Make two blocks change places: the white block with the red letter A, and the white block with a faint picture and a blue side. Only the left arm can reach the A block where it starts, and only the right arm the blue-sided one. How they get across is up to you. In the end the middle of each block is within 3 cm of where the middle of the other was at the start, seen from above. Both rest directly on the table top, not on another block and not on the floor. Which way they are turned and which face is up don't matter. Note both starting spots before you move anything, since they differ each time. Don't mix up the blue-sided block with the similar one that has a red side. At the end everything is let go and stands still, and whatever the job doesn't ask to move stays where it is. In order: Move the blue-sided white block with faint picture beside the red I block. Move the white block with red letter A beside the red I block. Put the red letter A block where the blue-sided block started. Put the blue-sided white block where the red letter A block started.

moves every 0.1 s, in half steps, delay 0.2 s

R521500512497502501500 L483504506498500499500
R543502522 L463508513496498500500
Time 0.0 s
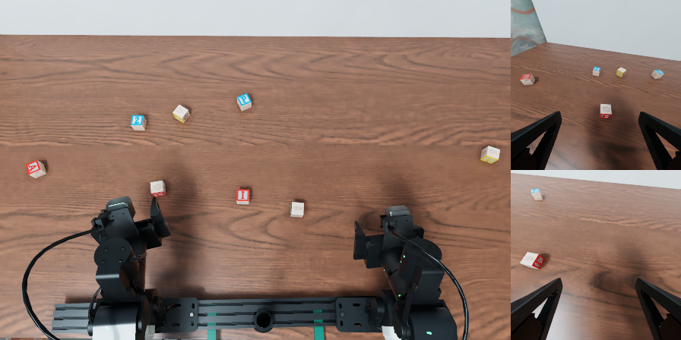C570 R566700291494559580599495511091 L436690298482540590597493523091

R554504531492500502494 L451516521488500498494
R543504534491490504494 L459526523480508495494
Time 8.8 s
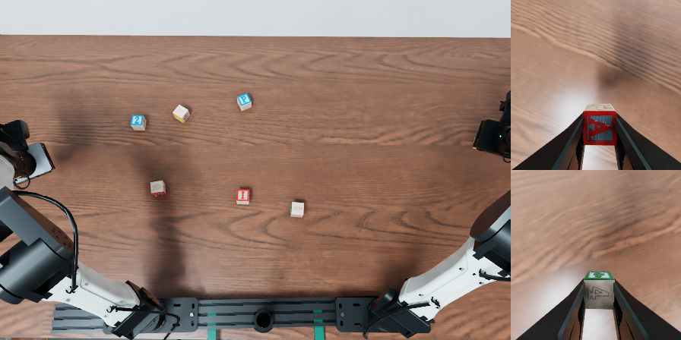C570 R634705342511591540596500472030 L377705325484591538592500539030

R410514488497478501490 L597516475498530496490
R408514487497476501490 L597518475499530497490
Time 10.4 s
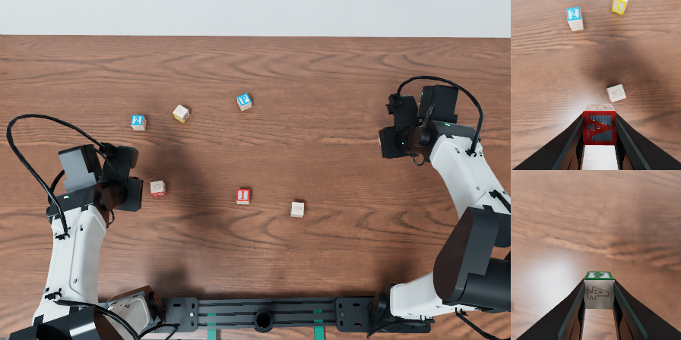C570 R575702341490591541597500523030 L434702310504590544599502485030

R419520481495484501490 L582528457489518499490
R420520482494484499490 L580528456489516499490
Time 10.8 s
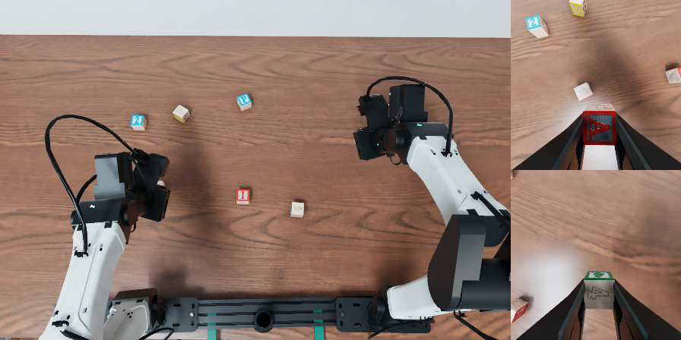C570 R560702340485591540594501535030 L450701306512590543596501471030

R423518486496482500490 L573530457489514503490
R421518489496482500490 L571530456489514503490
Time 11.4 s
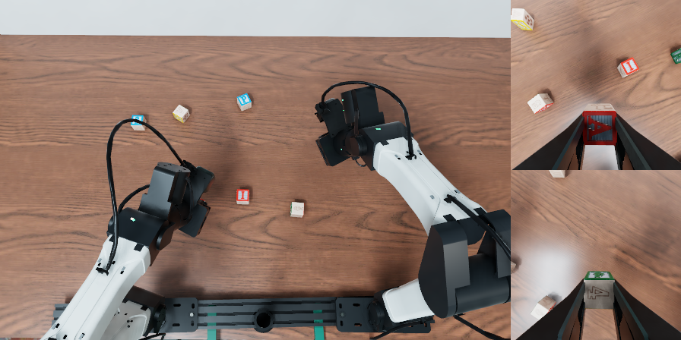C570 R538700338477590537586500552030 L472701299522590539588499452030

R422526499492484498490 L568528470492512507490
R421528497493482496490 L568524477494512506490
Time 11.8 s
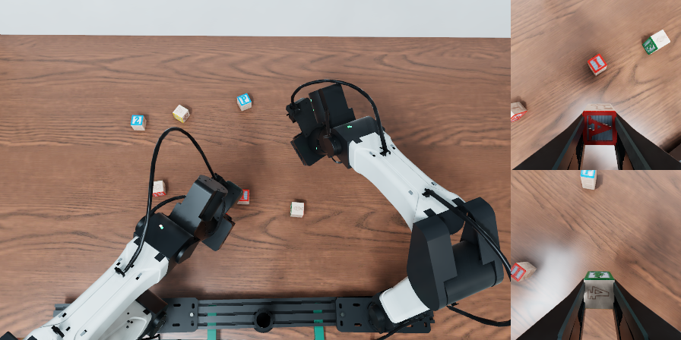C570 R524700337473590534579500561030 L485703292525591533581499442030

R426554497493484496490 L570538482499514506490
R429560499495484497490 L564546484499512506490
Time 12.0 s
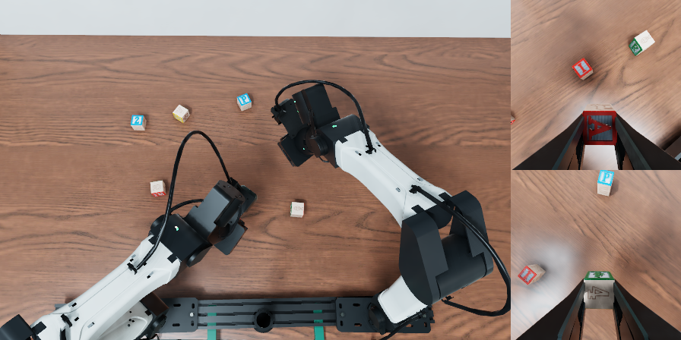C570 R517701337471590532575500566030 L492704290527591532578499437030

R454552499495490497490 L538538490499506506490
R468558500495494497490 L525546493498502508490
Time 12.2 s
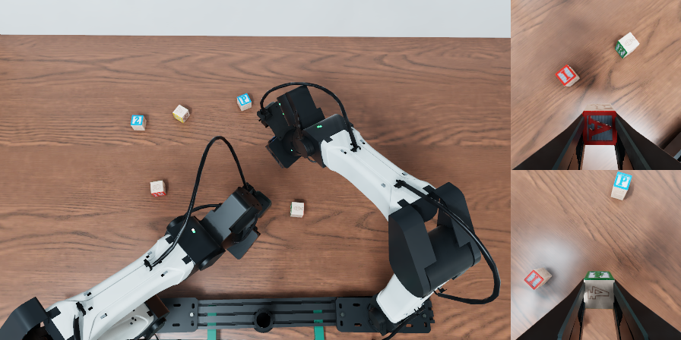C570 R510704337470590530571500570030 L498706289529591531574499433030

R476562502 L520552498499500506490
R475568500495498497490 L517562494498502508490
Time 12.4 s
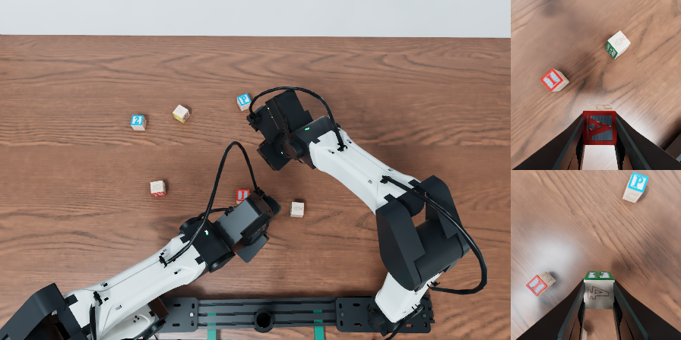C570 R507706336469591529570500572030 L501708288530590530573499432030

R485562494493498496490 L502556488497502510490
R495562493492500493490 L489558487496500511490
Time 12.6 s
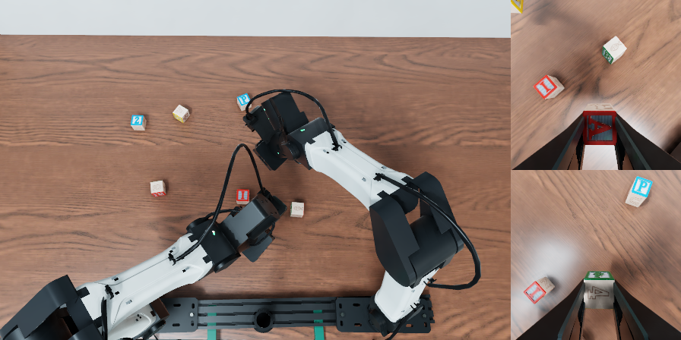C570 R505709337468590530569500572030 L505710289532590531573498431030

R501560494494500494490 L480562486495498513490
R505564491492502493490 L479562488495498513490
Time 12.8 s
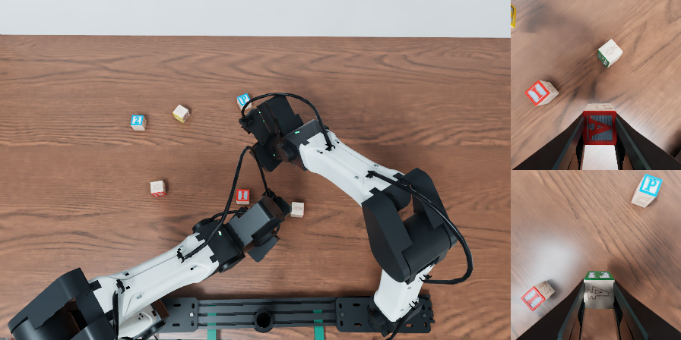C570 R503710337468590530569500573030 L506711289532589531572498431030

R508566486490502494490 L478560485495500513490
R510570483488502493490 L478556485495500513490
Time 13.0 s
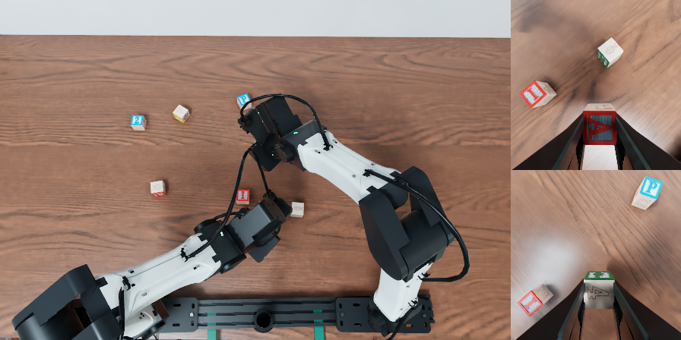C570 R503711339467589531569499573030 L506714289532589531573498431030

R512572479488500493490 L478556485495500513490
R513572477488500493490 L477556487495500513490
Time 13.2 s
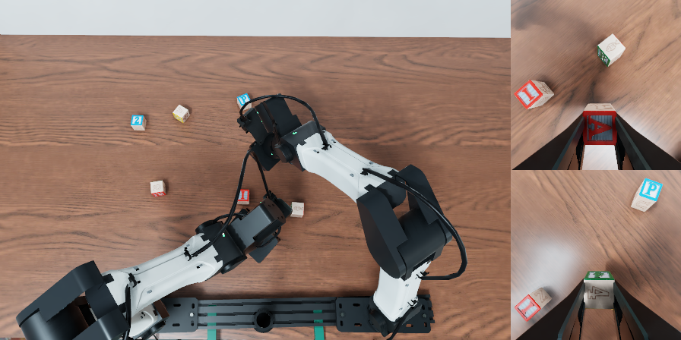C570 R502712339467589532569499573030 L507715289532589531573498431030

R513570477488500493490 L476554486495500513490
R513564477488500493490 L474548485495500513490
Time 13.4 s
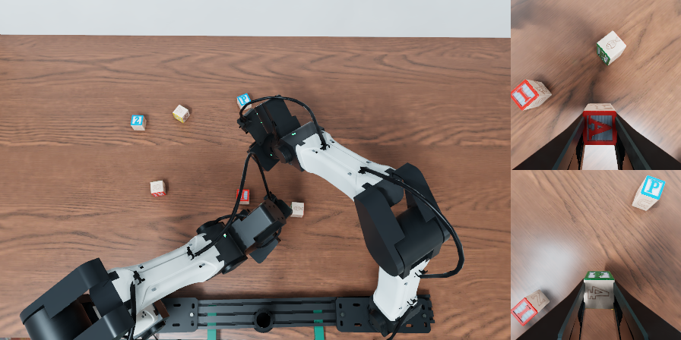C570 R502714339467589532569499573030 L507717289532589531573498431030

R513558477488500493490 L476542486495500513490
R513554477488500493490 L477538487496500511490
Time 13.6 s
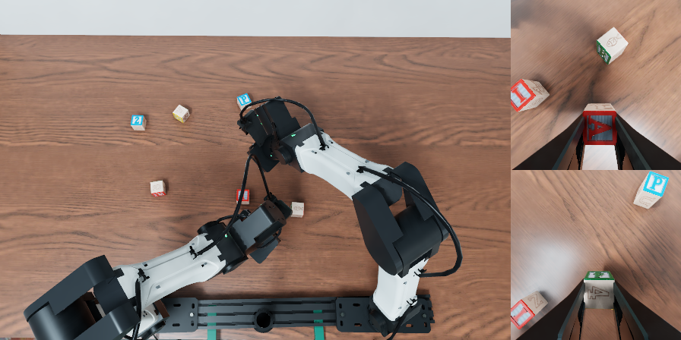C570 R502715339467589532569500573030 L506718289531590531573499431030

R512554479488500493490 L477538487496500511490
R512554479489500491490 L477538487496500511490
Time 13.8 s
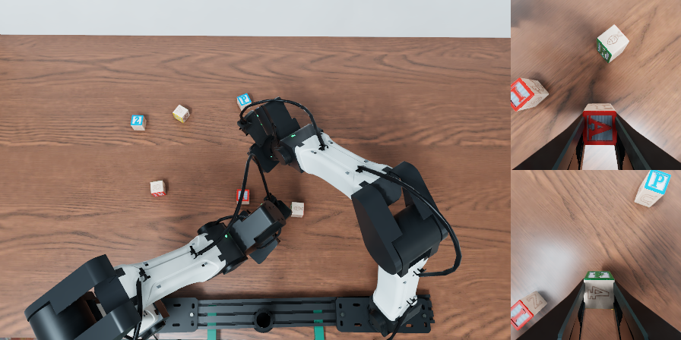C570 R502715339467589532569500573030 L506718289531590531573499431030

R512554479489500491490 L476538486496500511490
R511544481490500494490 L481530489495500509490
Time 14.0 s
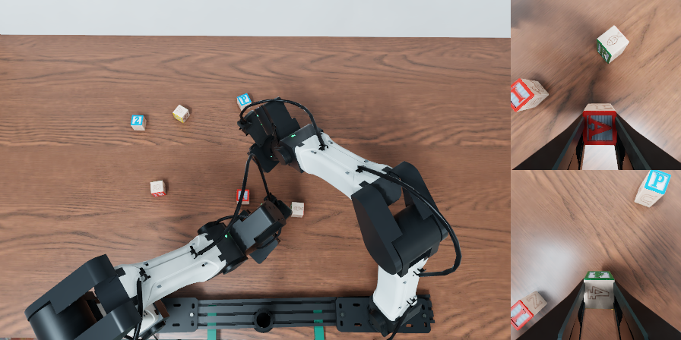C570 R502716339468589531569500573030 L506719288531590531573499431030

R506524490495500497490 L490514494
R502506497 L497506498
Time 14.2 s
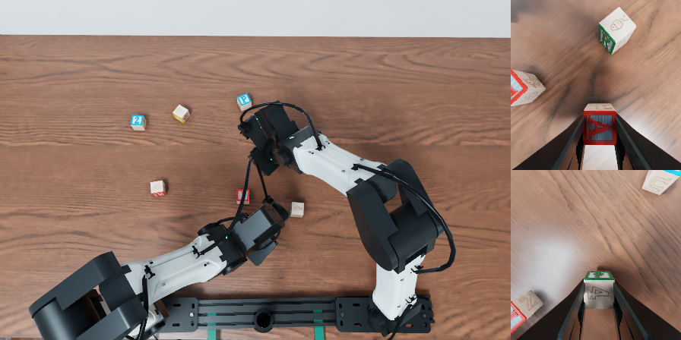C570 R504721337470591527569501573030 L504722287528591529573500431030

hold
hold
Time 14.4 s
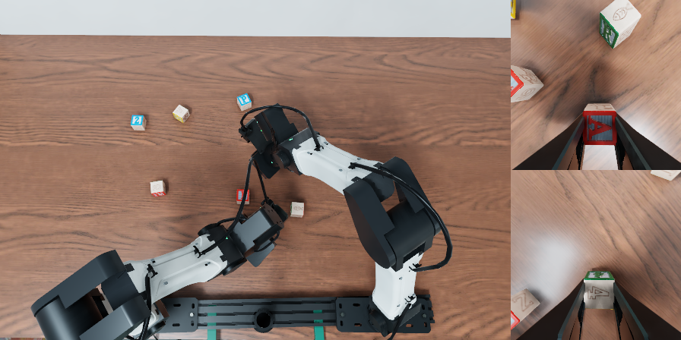C570 R504722336470591527569501573030 L504722287527592529573500431030

hold
hold
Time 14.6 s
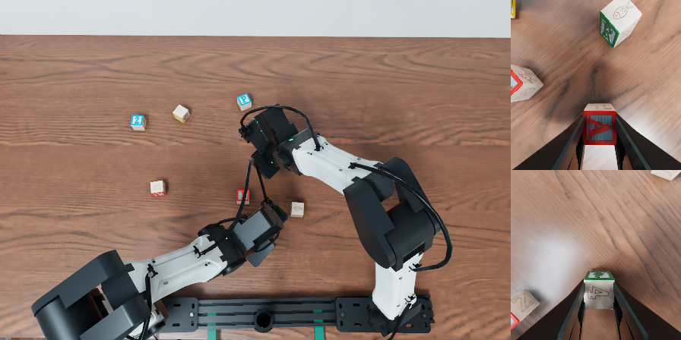C570 R504722336470592527569501573030 L504722287527592529573500431030

hold
R499496502500500500534 L500498500500500500534
R499494502500500500534 L500494500500500500534
R507472495502500501527 L492474491500500500527
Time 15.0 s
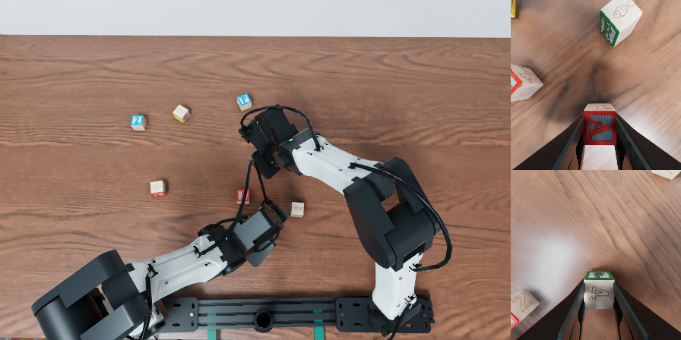C570 R504722336470592527569501573036 L504722287527592529573500431036

R514452487 L486452485
R526428478 L481426489
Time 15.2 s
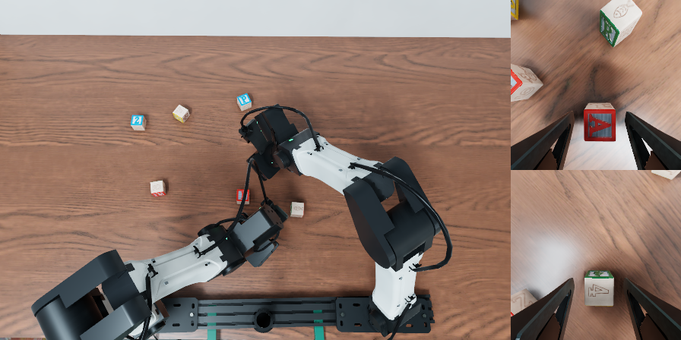C570 R504722336470592526569501573063 L502723286525593528573501431063

R530404480507500504500 L481412496505500491500
R542410475509500505500 L472420521506500490500
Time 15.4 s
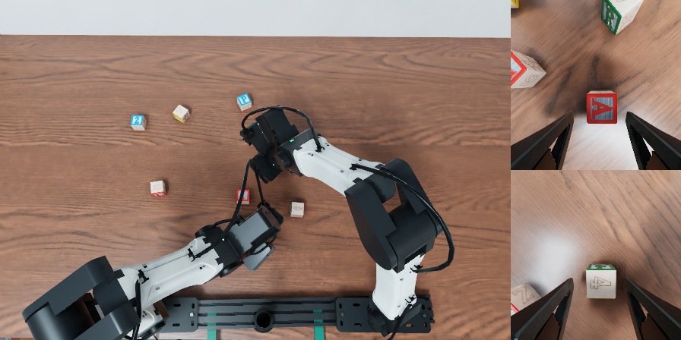C570 R506720333472593524569502573063 L499719283524594526572501431063

R554428466507500504500 L466428543509500489500
R568454458 L457446556505504491500
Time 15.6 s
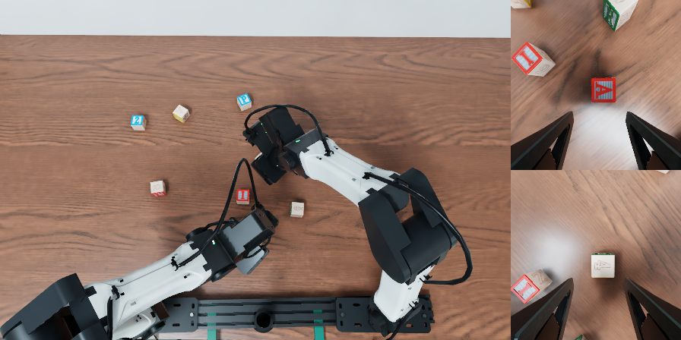C570 R508713330471592526569501573063 L495714283523593527573502432063

R570466455 L457458556504508493500
R569472452503496502500 L459464560505512491500
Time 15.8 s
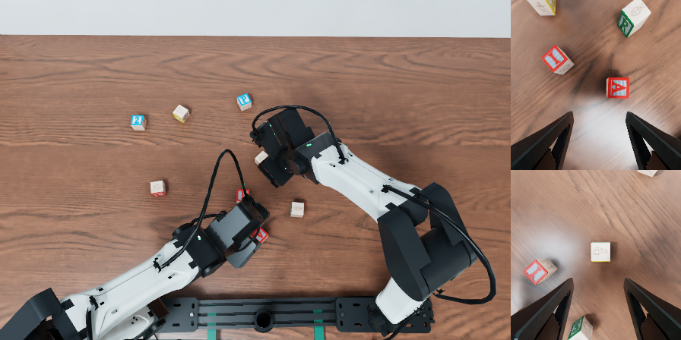C570 R514710326472592526570501572063 L490711287522593529576502435063

R566474448502496504500 L459466560505514491500
R554478441504494505500 L470468568505514491500
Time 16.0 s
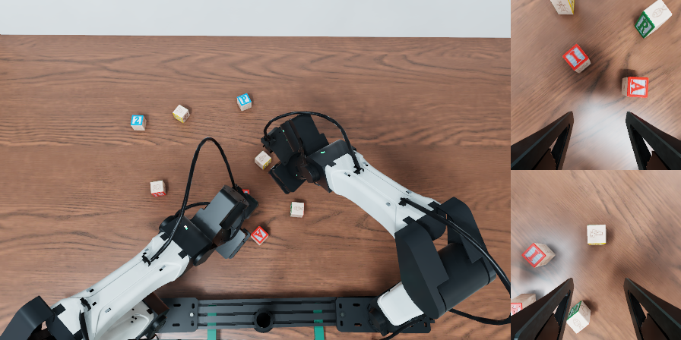C570 R520709322473592527570500571063 L484711292522593529577502436063

R542480434504494505500 L484472576505516491500
R517486427504494505500 L506480582502516492500
